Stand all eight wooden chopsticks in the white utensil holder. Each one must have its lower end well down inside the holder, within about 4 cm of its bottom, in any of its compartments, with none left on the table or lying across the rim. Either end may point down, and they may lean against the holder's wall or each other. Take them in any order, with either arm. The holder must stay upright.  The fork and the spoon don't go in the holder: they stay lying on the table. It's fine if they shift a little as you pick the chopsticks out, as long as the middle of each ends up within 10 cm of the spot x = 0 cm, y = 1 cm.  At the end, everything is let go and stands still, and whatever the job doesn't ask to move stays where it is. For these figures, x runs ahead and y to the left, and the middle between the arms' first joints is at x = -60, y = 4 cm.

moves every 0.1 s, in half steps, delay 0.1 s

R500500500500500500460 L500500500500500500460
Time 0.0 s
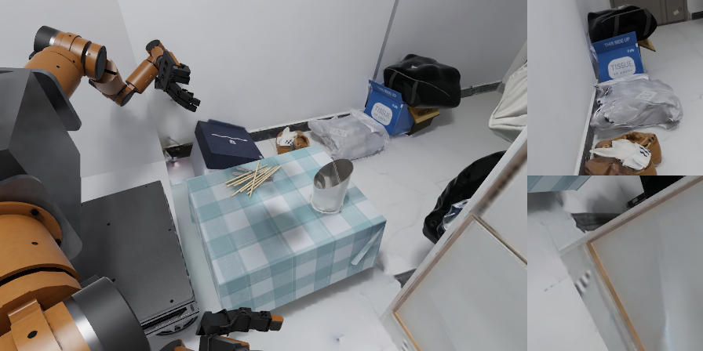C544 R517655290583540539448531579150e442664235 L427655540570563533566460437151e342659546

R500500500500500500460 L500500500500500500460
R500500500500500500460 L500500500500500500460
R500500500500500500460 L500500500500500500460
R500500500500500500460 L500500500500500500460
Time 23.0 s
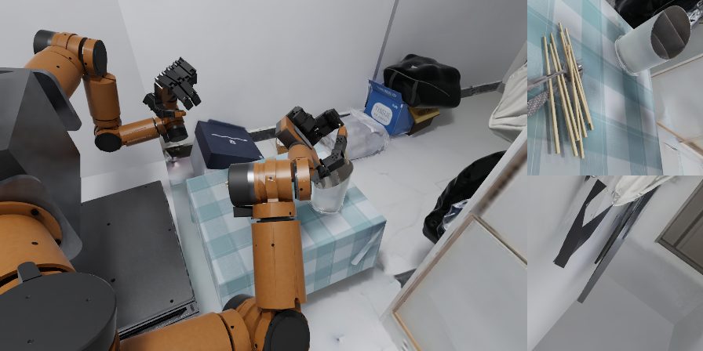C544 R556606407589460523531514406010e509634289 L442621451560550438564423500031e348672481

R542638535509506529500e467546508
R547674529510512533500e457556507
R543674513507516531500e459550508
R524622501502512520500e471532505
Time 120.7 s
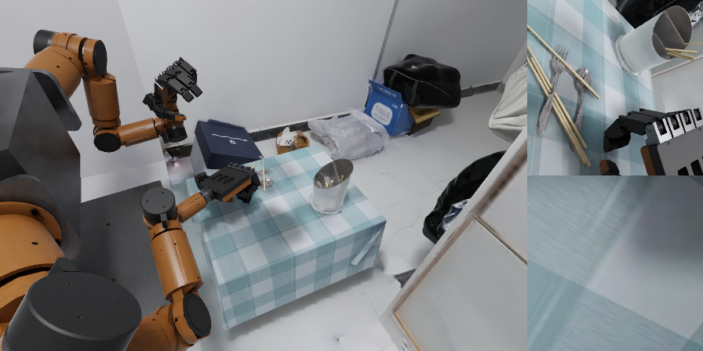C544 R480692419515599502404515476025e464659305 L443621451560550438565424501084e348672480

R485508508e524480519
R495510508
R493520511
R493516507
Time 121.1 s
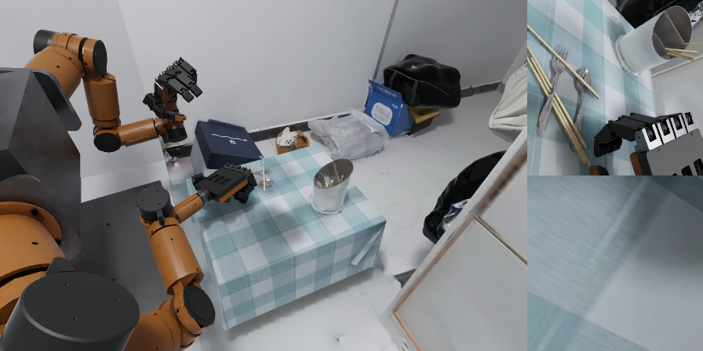C544 R478694421516599502404516476025e465657307 L443621451560550438565424501084e348672480

R498508504e513486513
R502504502e523482515
R508500503
R514500498500502498500
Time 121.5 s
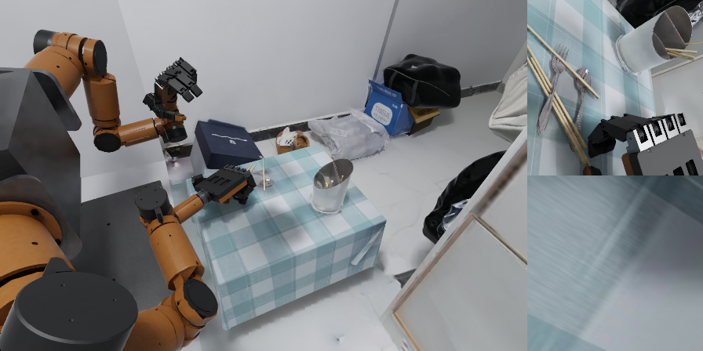C544 R479696421516599502404516476025e467655310 L443621451560550438565424501084e348672480

R519500494500506500500
R523500492500508500500e513486511
R525500493500508500500e517484514
R527498493500508498500
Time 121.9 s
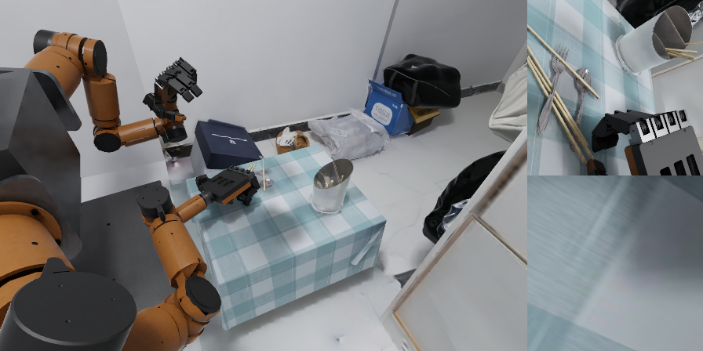C544 R483696420516599501403516480025e468654311 L443621451560550438565424501084e348672480

R515498496
R515498496500504500500
R521498494500506500500
R521498494e517484512
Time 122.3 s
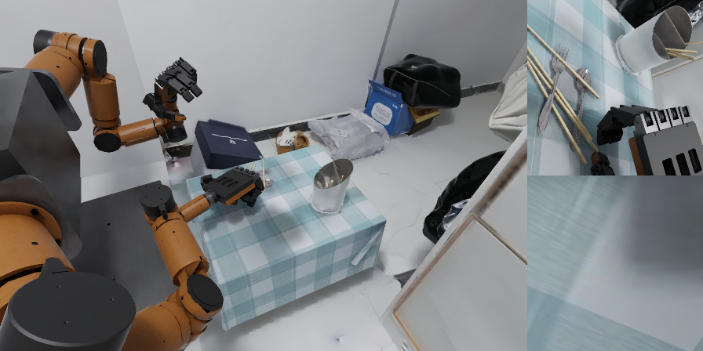C544 R487695418516599500403516485025e470653312 L443621451560550438565424501084e348672480

R517498496500504500500e519482512
R516496498
R514498498500504500500
R514498498
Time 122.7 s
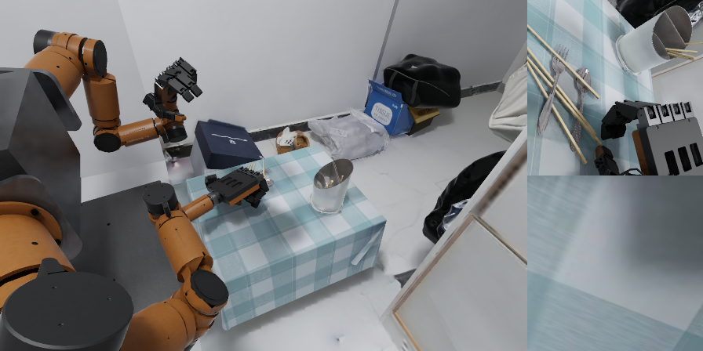C544 R490695418516599500402516487025e472651313 L443621451560550438565424501084e348672480

R512498499500504500500
R510500499e509486511
R508500499e511486511
R512496499500502500500
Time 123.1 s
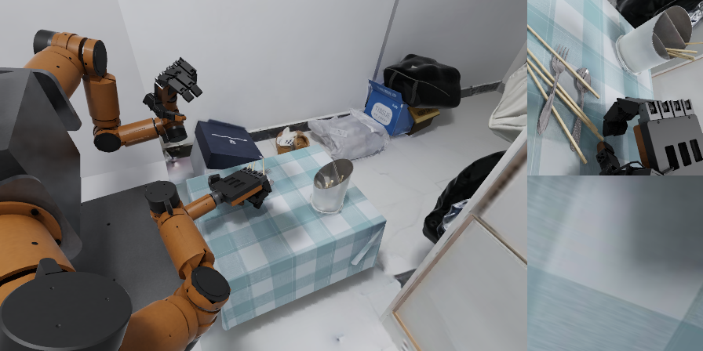C544 R493695417516599499402516489025e473649314 L443621451560550438565424501084e348672480

R508498499
R506498499
R506500499500502500500
R506500499
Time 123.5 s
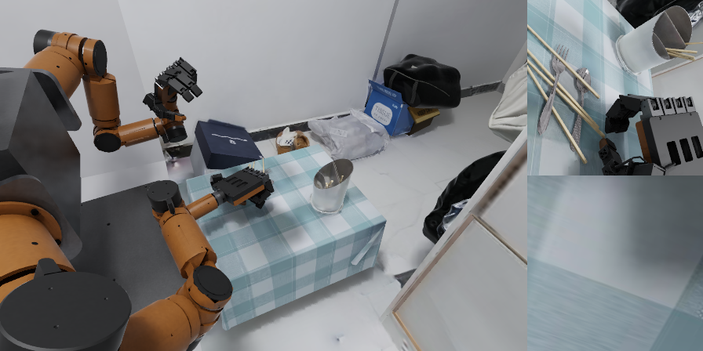C544 R494695417516599499402516491025e474648314 L443621451560550438565424501084e348672480

R504500500
R504500500e505490509
R506498501500502500500e505490509
R506498501
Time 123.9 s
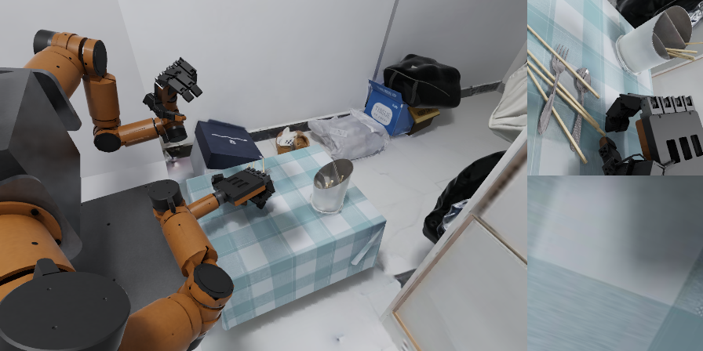C544 R495695417516599499402516491025e475648315 L443621451560550438565424501084e348672480

R504500500
R504500498
R506500499
R506500501500502500500
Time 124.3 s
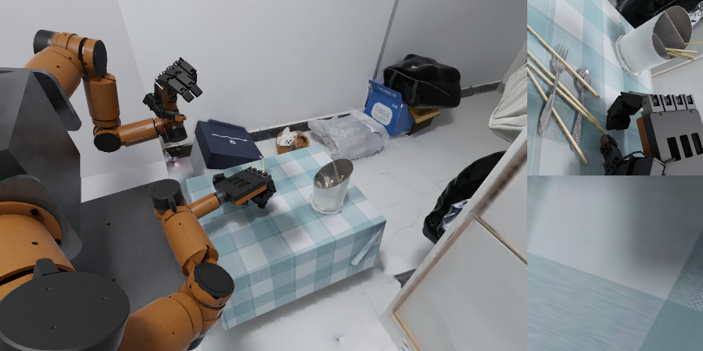C544 R496695417516599499402516492025e475647315 L443621451560550438565424501084e348672480

R506500501
R504498500
R504498498
hold
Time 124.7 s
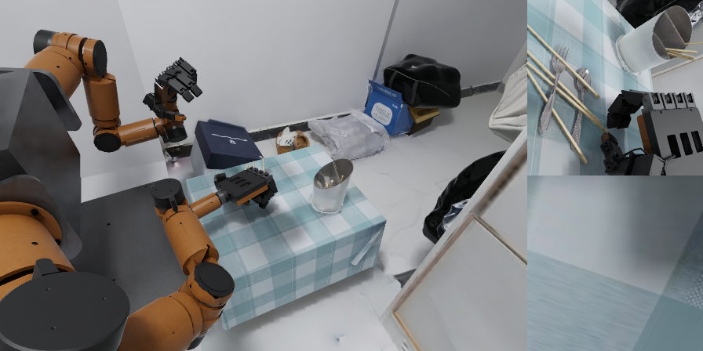C544 R497694417516599499402516493025e475647315 L443621451560550438565424501084e348672480

hold
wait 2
R497502508498500500500
R496504514496498500500
R496502518498496500500
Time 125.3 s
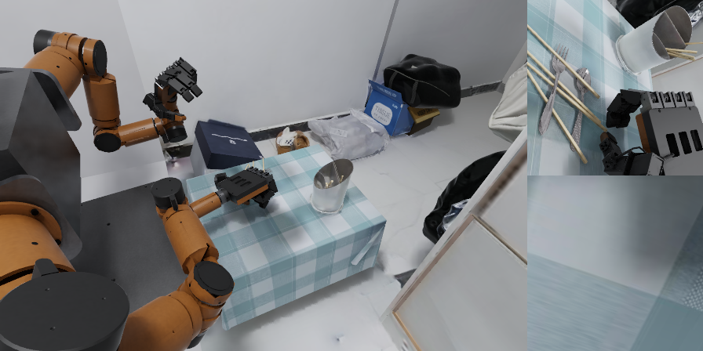C544 R497695418516599498402516492025e475647316 L443621451560550438565424501084e348672480

R498500518500496500500
R498500518500496500500
R499500512
R499502508500496498491
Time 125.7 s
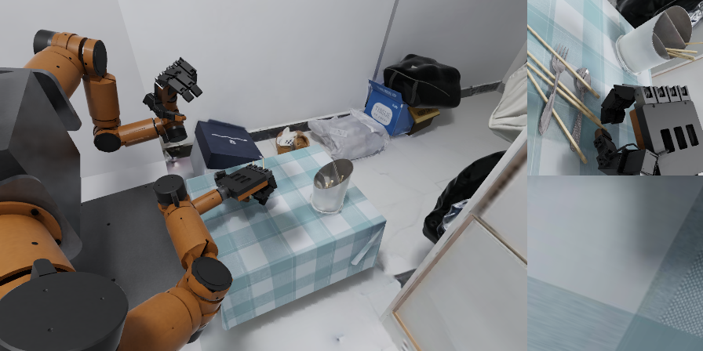C544 R496695422516599498402516489025e474645318 L443621451560550438565424501084e348672480

R499502510500494500491
R501502510
R501500512
R499500510
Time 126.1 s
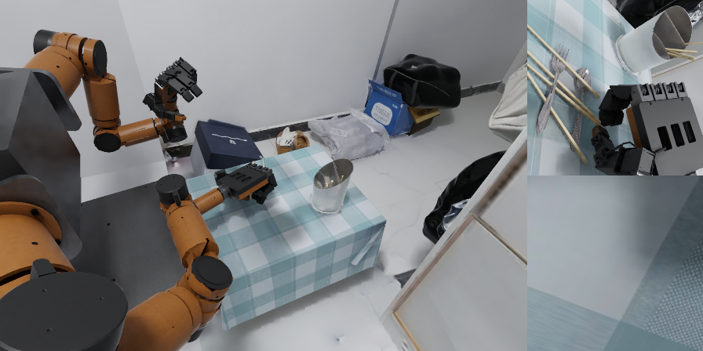C544 R496695424516599498402516487016e474645318 L443621451560550438565424501084e348672480

R500500504500498500494
R500502500500498500494
hold
hold
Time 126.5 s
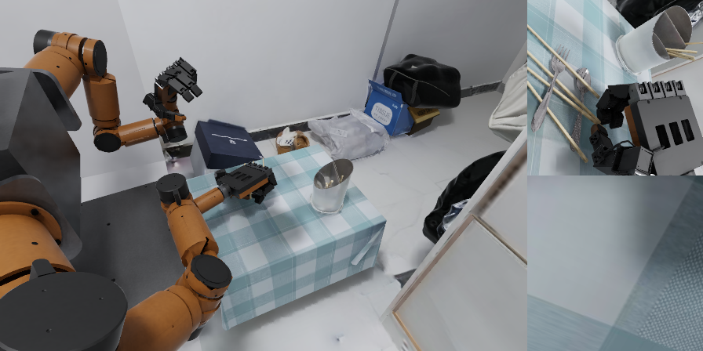C544 R496696424516599498402515486010e474645318 L443621451560550438565424501084e348672480

R500500496
R501500494
R501500492
R501500494
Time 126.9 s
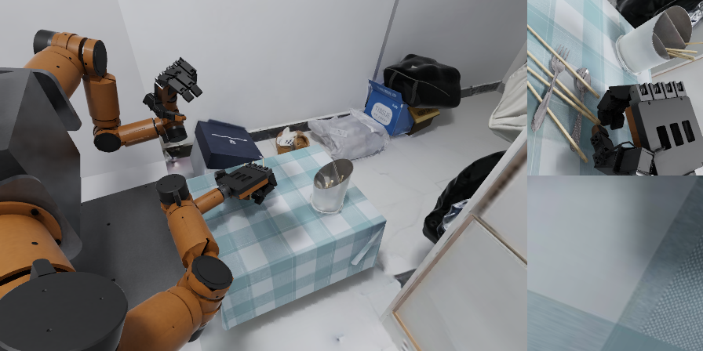C544 R496696423516599498402515486010e474645318 L443621451560550438565424501084e348672480

R500500496
R500500496
R501500494
R501500494
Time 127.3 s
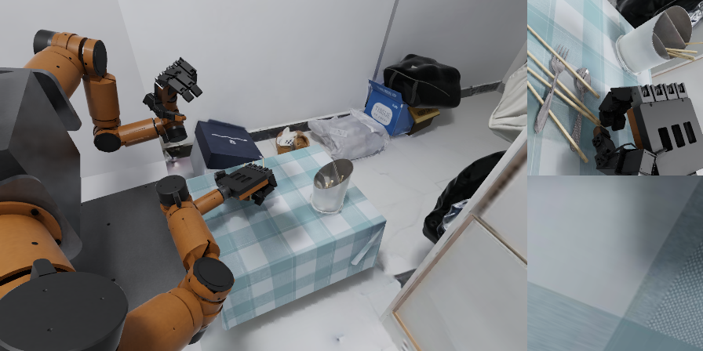C544 R496695422516599498402515486010e475646317 L443621451560550438565424501084e348672480

R500502496
R500502496
R501500494
R501500494
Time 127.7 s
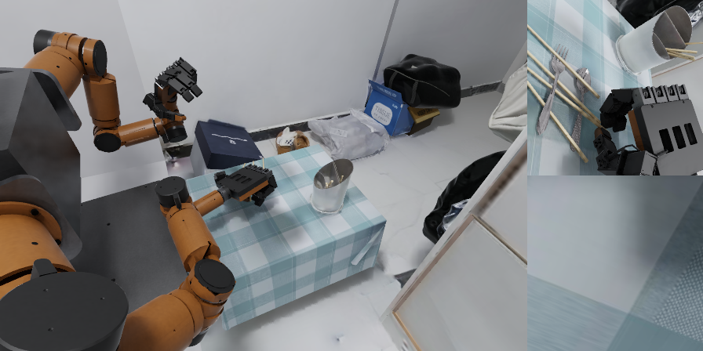C544 R496695421516599498402515486010e476646316 L443621451560550438565424501084e348672480

R500500496
R500500496
R501500494
R501500494
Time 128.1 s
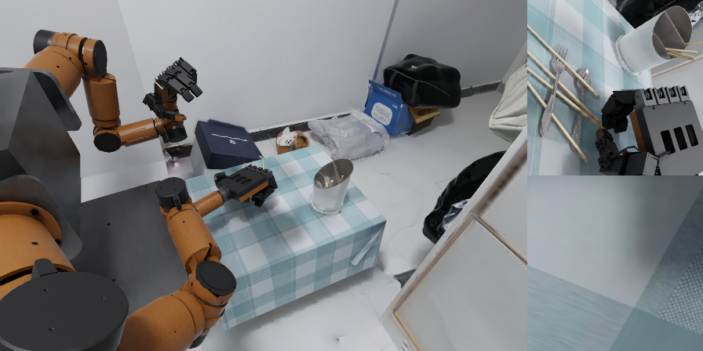C544 R496695420516599498402515486010e476646315 L443621451560550438565424501084e348672480

R500502496
hold
hold
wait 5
R501498488
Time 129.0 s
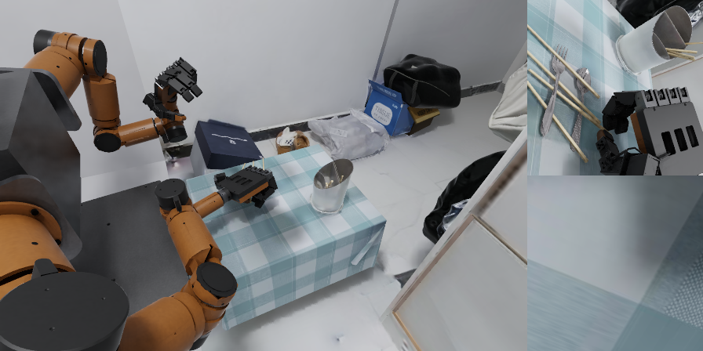C544 R496696420516599498402516486010e477647314 L443621451560550438565424501084e348672480

R503498476
R503500472
R503502472
R503502476
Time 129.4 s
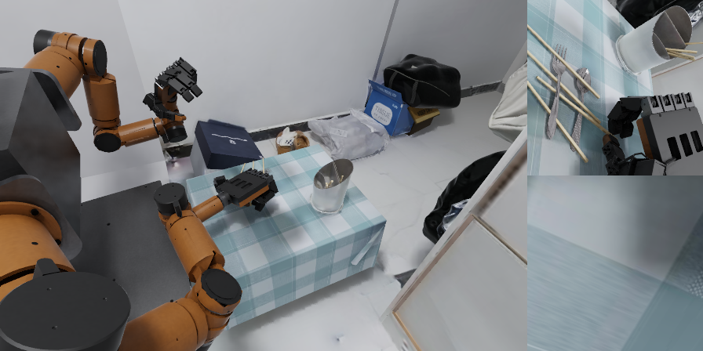C544 R497695414516599498402515486010e480648310 L443621451560550438565424501084e348672480

R503500474
R505500472
R505500472
R503500474
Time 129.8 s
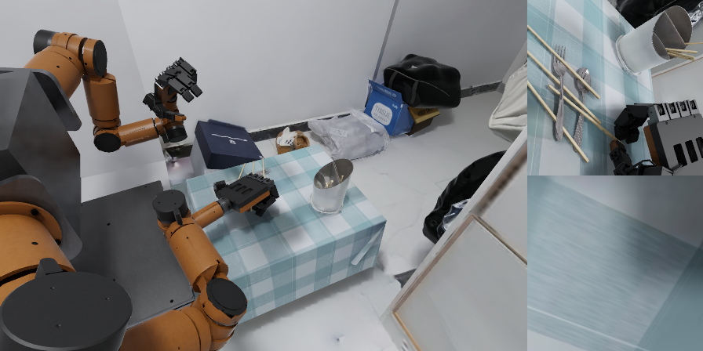C544 R497695409516599498402516486010e483649306 L443621451560550438565424501084e348672480

R502500478
R502500486
R501490490
R501478492
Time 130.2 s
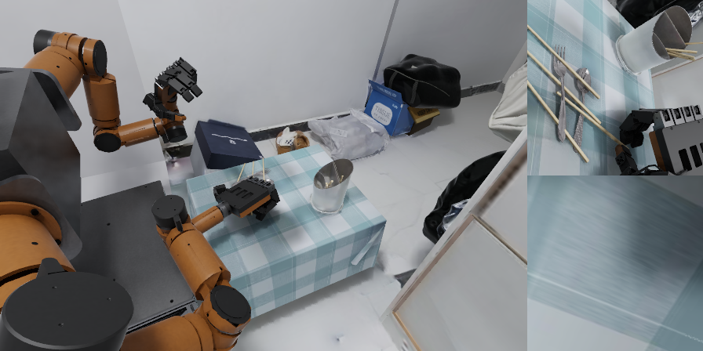C544 R498694405516599498402516486010e485650303 L443621451560550438565424501084e348672480

R503474492
R501472492
R501474492
R501474492
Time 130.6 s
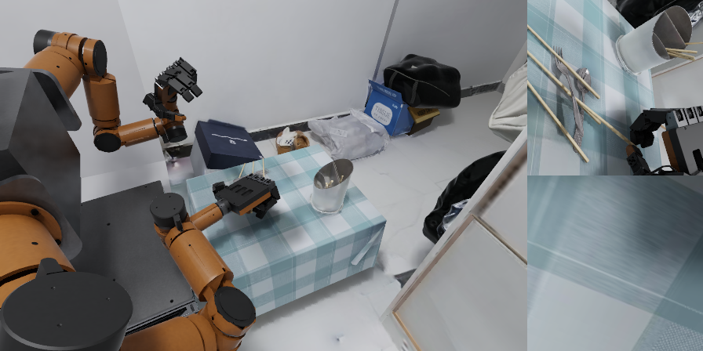C544 R498688403516599498402516486010e487649302 L443621451560550438565424501084e348672480

R501476494
R500488498
hold
hold
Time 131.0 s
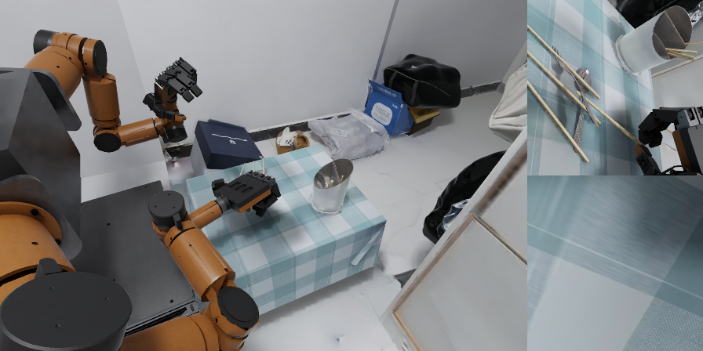C544 R498686403516599498402516486010e488648302 L443621451560550438565424501084e348672480

hold
R498500504498500500500
R493502509496500500500
R490504515494500499500
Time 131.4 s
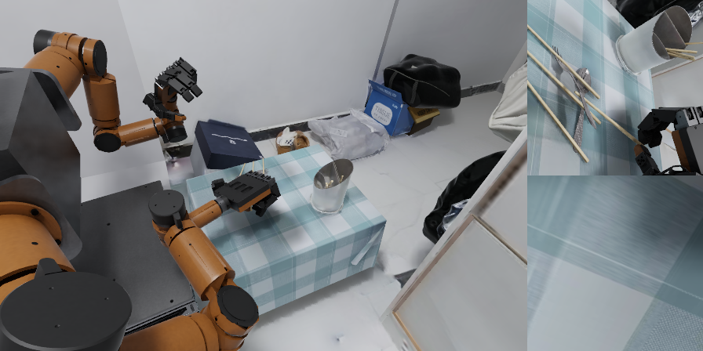C544 R497686404516599497402516485010e488648304 L443621451560550438565424501084e348672480

R488504517492500499500
R486506517490500499500
R486508517490500499500
R493502511e481508508
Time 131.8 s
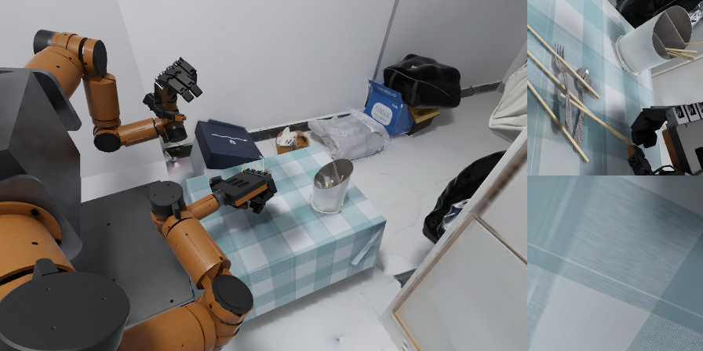C544 R495688407517598490402515485010e485647308 L443621451560550438565424501084e348672480

R495502508e482512502
R491510507496500500500
R493508507
R497506506496500500500
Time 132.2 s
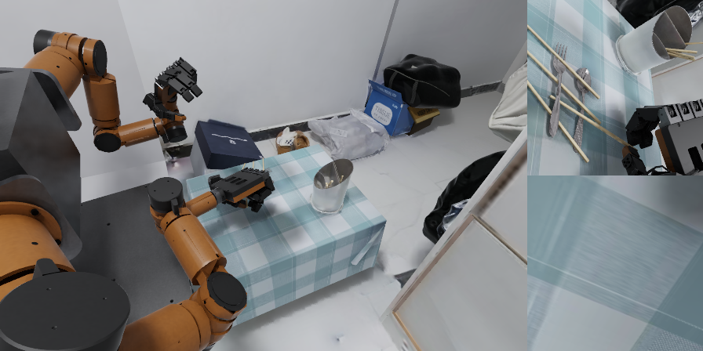C544 R494689408518598487403516484010e482647310 L443621451560550438565424501084e348672480

R500506502
R500504502
R501502494e493512491
R499500488e495512487
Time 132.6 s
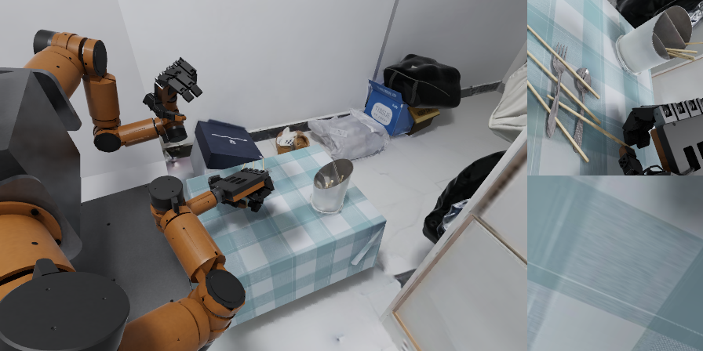C544 R494689408518597486403516484010e481648310 L443621451560550438565424501084e348672480

R499500492
R501498494
R501498492498500500500
R501498490
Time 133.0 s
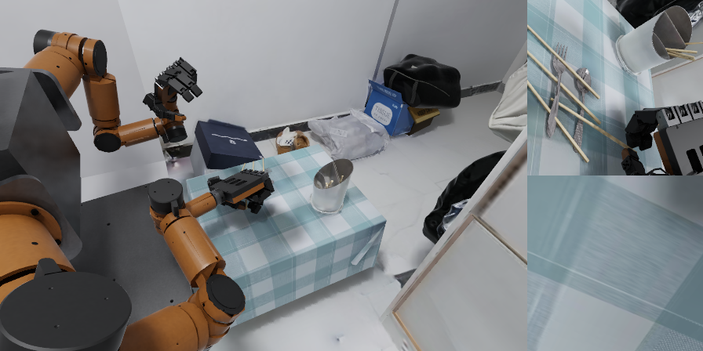C544 R494689406518597485403515484010e481649308 L443621451560550438565424501084e348672480

R501498492
R501498494498500500500
R501498494
R501498494
